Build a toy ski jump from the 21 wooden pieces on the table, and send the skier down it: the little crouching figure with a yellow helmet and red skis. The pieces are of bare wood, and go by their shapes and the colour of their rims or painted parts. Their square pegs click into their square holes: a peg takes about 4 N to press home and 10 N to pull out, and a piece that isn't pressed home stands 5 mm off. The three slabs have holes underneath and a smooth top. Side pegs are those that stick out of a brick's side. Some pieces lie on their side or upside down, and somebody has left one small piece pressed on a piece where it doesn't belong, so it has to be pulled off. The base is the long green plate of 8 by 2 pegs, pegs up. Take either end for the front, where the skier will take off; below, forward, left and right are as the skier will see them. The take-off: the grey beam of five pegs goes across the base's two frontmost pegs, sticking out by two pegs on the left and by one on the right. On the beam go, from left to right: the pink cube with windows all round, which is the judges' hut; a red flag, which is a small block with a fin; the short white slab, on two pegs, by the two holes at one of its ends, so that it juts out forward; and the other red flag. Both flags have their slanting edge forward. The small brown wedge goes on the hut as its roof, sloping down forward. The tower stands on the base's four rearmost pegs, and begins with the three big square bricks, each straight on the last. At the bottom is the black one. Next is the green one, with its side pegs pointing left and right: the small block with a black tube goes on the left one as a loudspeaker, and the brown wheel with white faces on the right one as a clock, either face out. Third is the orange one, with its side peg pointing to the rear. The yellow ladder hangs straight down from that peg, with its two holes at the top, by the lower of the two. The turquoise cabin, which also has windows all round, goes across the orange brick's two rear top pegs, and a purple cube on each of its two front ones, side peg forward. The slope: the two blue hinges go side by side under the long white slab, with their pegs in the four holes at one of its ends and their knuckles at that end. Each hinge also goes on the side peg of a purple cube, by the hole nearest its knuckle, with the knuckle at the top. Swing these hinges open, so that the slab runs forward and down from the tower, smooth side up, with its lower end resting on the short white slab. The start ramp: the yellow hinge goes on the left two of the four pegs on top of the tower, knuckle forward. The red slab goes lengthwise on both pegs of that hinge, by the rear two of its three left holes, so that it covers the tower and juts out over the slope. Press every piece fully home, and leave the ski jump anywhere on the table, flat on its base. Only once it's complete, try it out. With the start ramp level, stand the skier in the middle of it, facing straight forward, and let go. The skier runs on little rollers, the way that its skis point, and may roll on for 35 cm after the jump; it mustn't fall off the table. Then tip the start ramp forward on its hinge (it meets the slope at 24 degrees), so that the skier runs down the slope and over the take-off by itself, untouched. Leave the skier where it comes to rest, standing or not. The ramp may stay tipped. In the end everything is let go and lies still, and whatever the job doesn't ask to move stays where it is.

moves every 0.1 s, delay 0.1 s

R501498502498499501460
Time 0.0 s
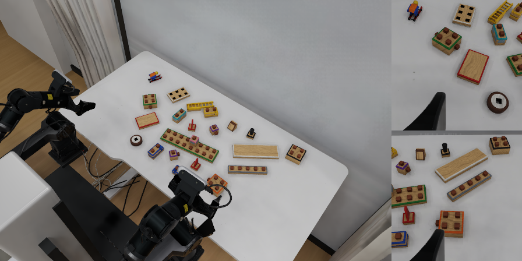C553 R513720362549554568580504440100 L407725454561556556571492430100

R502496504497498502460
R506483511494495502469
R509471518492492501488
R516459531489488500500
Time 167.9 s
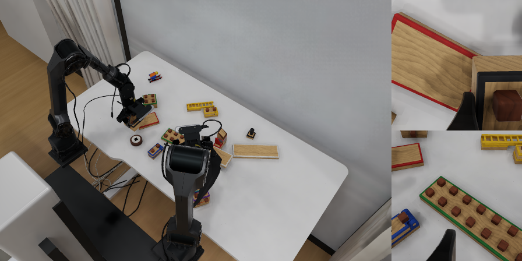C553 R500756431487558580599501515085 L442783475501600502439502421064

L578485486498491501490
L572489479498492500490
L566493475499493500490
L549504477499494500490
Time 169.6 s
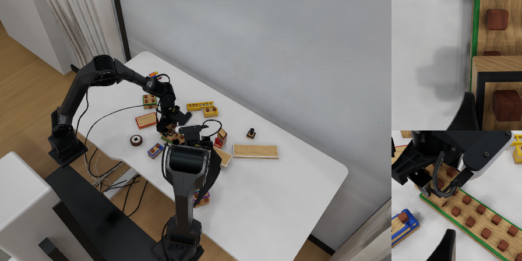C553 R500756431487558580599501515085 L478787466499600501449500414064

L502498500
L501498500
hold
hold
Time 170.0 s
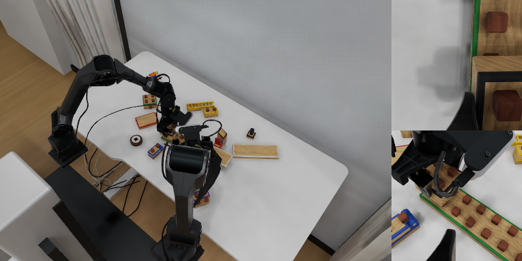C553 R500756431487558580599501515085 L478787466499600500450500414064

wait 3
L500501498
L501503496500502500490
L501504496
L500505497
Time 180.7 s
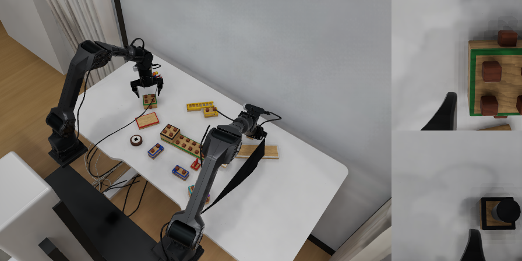C553 R564786463522586545589500455054 L451785516499600500599501516085

R504521510 L501522500500499499500
R505524511 L500527499
R505521511 L499526498
R505518510 L498524497
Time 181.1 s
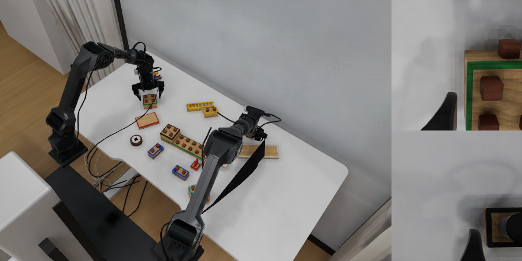C553 R566792466522586545589501455054 L452791516501600501599499516085

R503512507 L498517497
R502507505 L498512497
R501503503 L498506497
R501500502 L498504497
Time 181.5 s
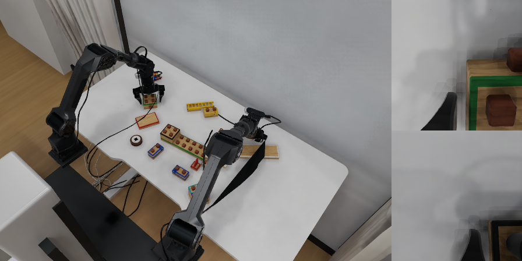C553 R567797468522587545589501455054 L452796516501600501599499517085

L497502497
L497502497
L497502497
L497502496
L498502496
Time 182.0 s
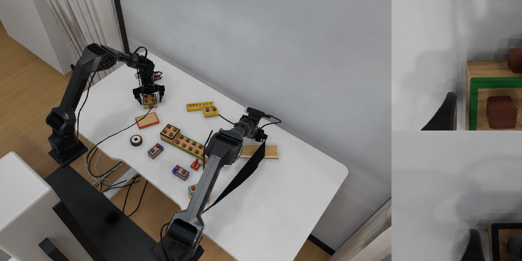C553 R567797468522587545589501455054 L452796516501600501599499517085

L499501498
hold
R499500500499499500460 L500500500500500500460
R499500500499499500460 L500499500500500500460
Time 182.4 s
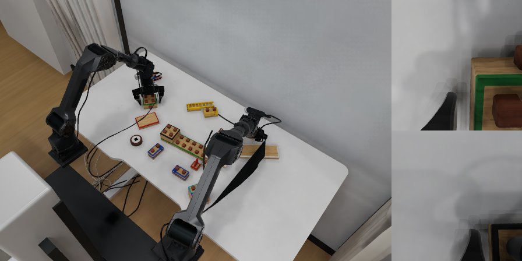C553 R567797469522587545589501455046 L451797515500600500599500517078

R500501500500500500461 L500500500500500500460
R500501500500500500470 L500500500500500500460
R500500500500500500470 L500500500500500500460
R500500500500500500470 L500500500500500500460
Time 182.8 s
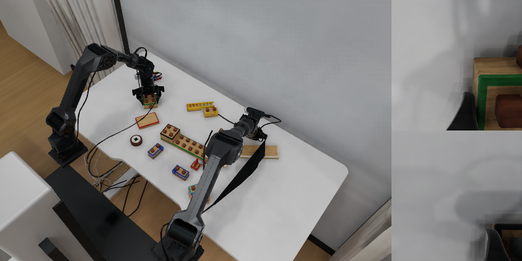C553 R567797469522587545589501455031 L451797515500600500599500517064

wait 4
R500493500 L500493500
R500486500 L500486500
R497468500500501502490 L505474492500506500490
R495450500501503504490 L510463484500512499490
R478438495501509512490 L517459466499524499490
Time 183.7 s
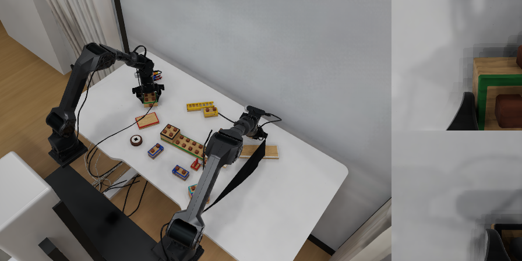C553 R567792468521587544589501455031 L452793515501600501599499515064

R462435489501515520490 L524460452499534498490
R443446481500520528490 L525465441498541498490
R433458476499523533490 L523468437498544497490
R428468471498525535490 L517471435498545497490
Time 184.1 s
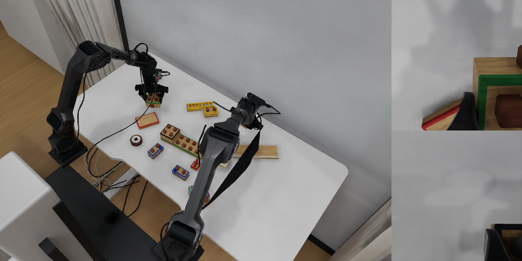C553 R555773465511590542579518442031 L459781501504600499598496481064

R427474469496526536490 L513473435499545496490
R428476467495526536490 L509475434499545496490
R428477466493526535490 L506477434499546496490
R429477464491526535490 L502478435499546495490
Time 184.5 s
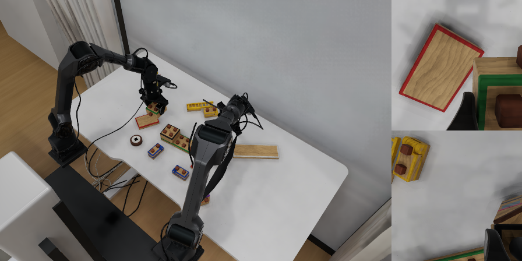C553 R532764455488592538548539421031 L464772480507600494577491437064

R429476463490526534490 L498479435499546495490
R430476461488526534490 L492480436499546494490
R431476460487525534490 L489481437500546494490
R431476459485524534490 L484483438500547494490
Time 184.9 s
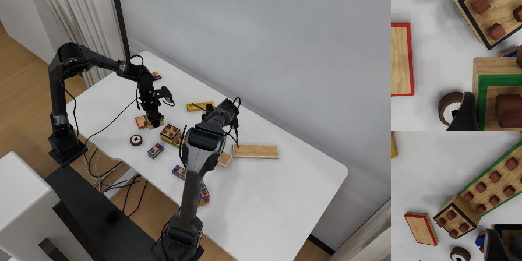C553 R511757443466588534508539408031 L463766459509599489536486408064

R431476459484524534490 L481484440500547493490
R431478459483523535490 L478486445499545493490
R430479459482523535490 L477487450499542493490
R432488464481521533490 L479490459499536494490
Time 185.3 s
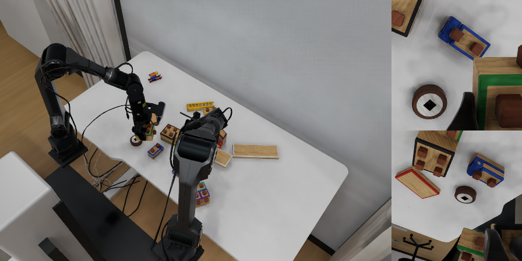C553 R489750429446578531472519406031 L456761440508598483486485402064

R434496469481519531490 L481492467500531495490
R446510481486515522490 L486494477500522496490
R458520491490511514490 L490495483500516497490
R473518501495507507490 L495496490499509498490
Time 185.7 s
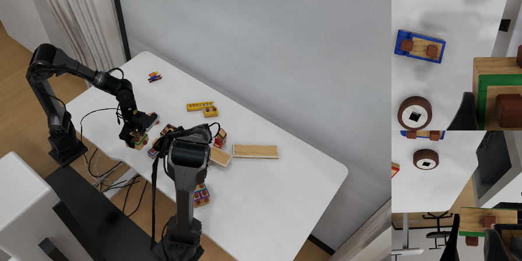C553 R469750420430565529454490412031 L450759430508598480456486411064

R481513505497504503490 L498497494499506498490
R489506504499503502490 L499498496499503499490
R494503502 L499498497
R498501501 L500498498
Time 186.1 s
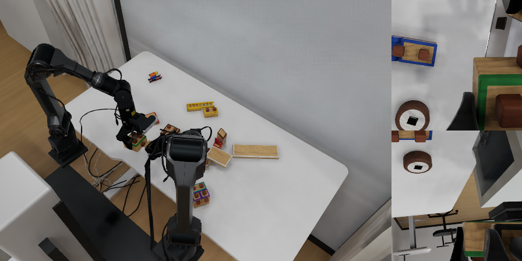C553 R463754421430564530450486414031 L449759429507598479452485414064

L500498498
R499501499 L500498498
R499501499 L500499498
R499501499
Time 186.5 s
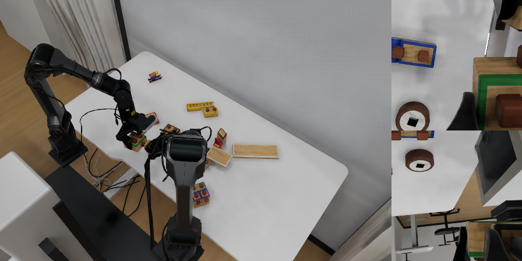C553 R463754421430564531450486415031 L449759428508597479451485414064

hold
hold
hold
hold
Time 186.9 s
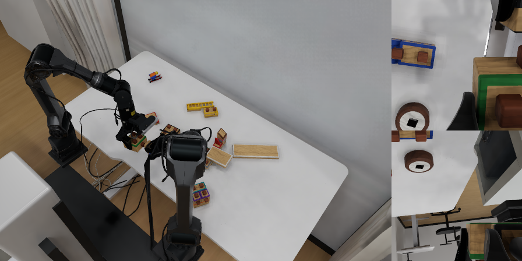C553 R462755421429564531449485415031 L449759428508597479450485414064

R496500500499499500490
R493500501499498500490
R493500502
R494499503
R497499503
R499499503
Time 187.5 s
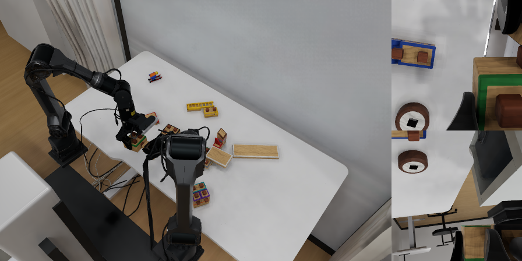C553 R460755420429564529451484414031 L449759428508597479450485414064

R500498504
R500498504
R500498504
R500499502
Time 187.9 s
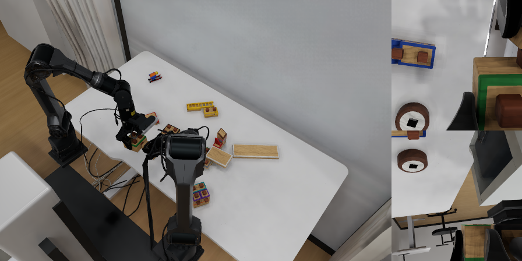C553 R460755421428563529451484414031 L449759428508597479450485414064

hold
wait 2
R499501501
R498501501
R495501503
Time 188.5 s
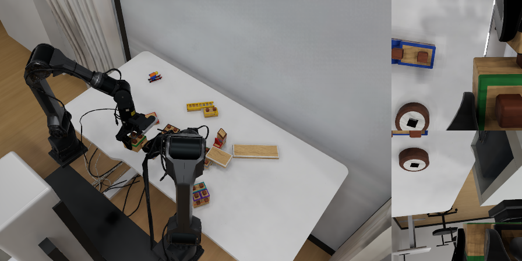C553 R460755422429564530451485414031 L449759428508597479450485414064

R493501504
R494501503
R496500501
hold
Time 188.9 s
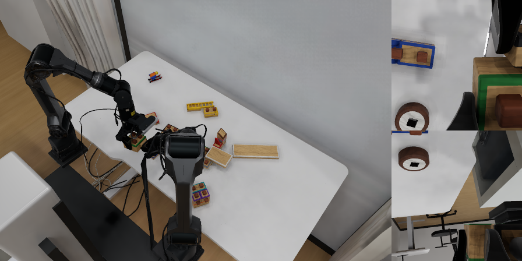C553 R459755422429564529451486414031 L449759428508597479450485415064

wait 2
R494499501 L506497499500499497490
R490498502500500502490 L511495498499498495490
R489497502500499503490 L517492497499498493490
R489495502500499504490 L522490496498497491490
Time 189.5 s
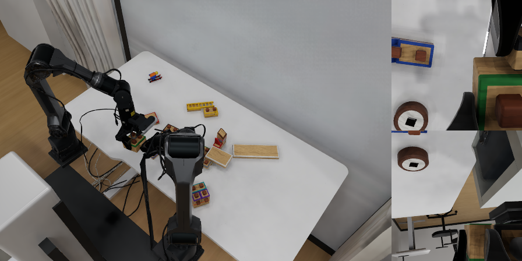C553 R458756423429564529451485414031 L449759428507597479450485415064

R489494501500498504490 L525488496498497489490
R489493500501498504490 L527487496498497488490
R489493500501498504490 L529486496498496488490
R488492500501498504490 L530485496498496487490
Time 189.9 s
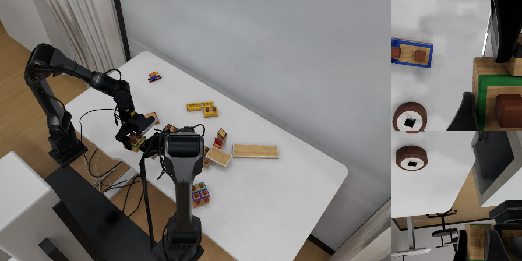C553 R457756423429564529451485414031 L449759428507597478451485414064

R488492501500498504490 L530485496498496487490
R488492500500498504490 L530485496498496487490
R492495500501499503490 L521490497499498491490
R496497500501499501490 L511495499500499495490
R498498500 L507497500501500497490
R500499500500500500490 L502499501501500499490
R500499501 L503499501
L503498500
L503498500
L503498501
L503498501
L503499500
L503499500
L503499500
L503499500
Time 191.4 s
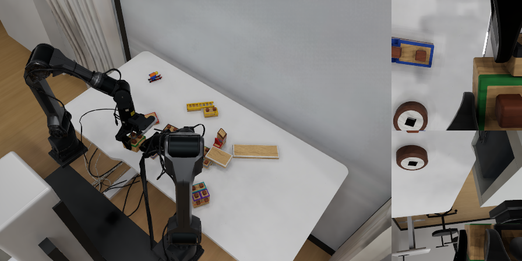C553 R457756423429564529451485414031 L449759428508597479451485414064

L503499500
L503499500
L502499500
L502499500
L502499500
L502499500
L502499500
L502499500
L502499500
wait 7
R500500499500500500515 L501493500
R500500499500500500515 L501486500
R500500499500500500513 L497470503497496499490
L487461507494492500490
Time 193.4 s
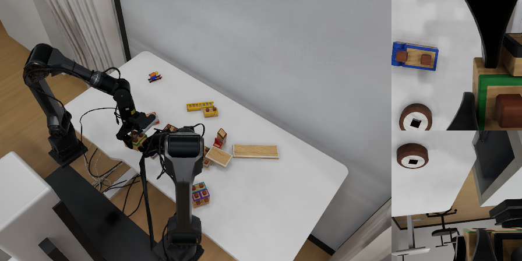C553 R457755423429564529451485414044 L450756428510597479450487414064

R500502499 L477455516489482494490
R501502499 L462459523484473492490
R501502499 L457465528484469488490
R501501499 L460470527486467484490
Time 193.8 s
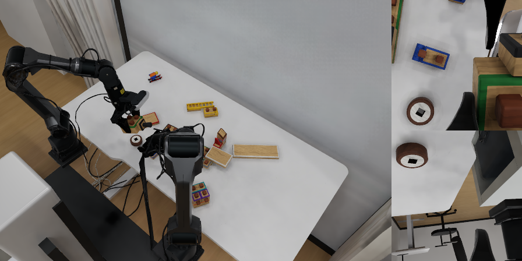C553 R457755423429564529451485414045 L448738435532591475468485406064

R501501499 L470465532495470482490
R501502499 L479459537503473482490
R501502499 L485451540511479487490
L489444542516483492490
